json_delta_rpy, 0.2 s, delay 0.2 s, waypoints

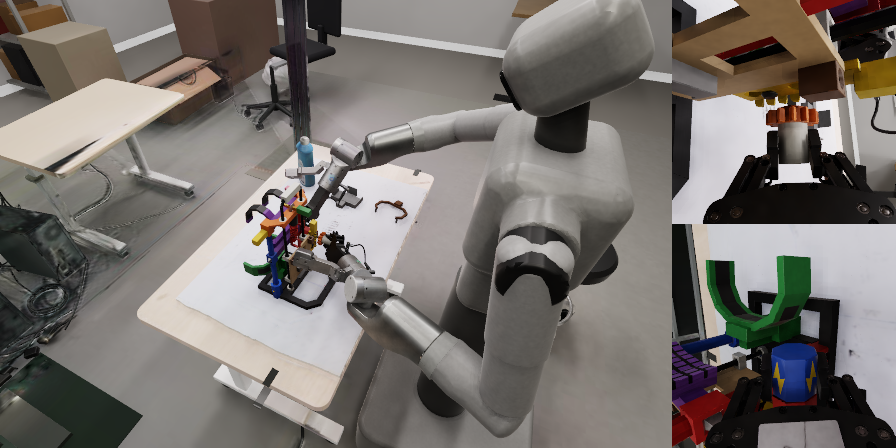R 522 -24 104, 27 68 -68, 1 -71 -71, 32. L 422 -13 101, 70 -63 -33, -2 -48 88, 22. Camera 95 614 844, 32 -65 -69, -90 -44 0

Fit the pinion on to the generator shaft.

{"right": {"position": {"x": 0.4, "y": 0.5, "z": 0.5}, "rotation": {"roll": 0.2, "pitch": 0.2, "yaw": 0.0}, "grip": 0.32}, "left": {"position": {"x": 5.0, "y": 0.2, "z": -0.1}, "rotation": {"roll": 0.1, "pitch": -0.1, "yaw": 0.0}, "grip": 0.23}}
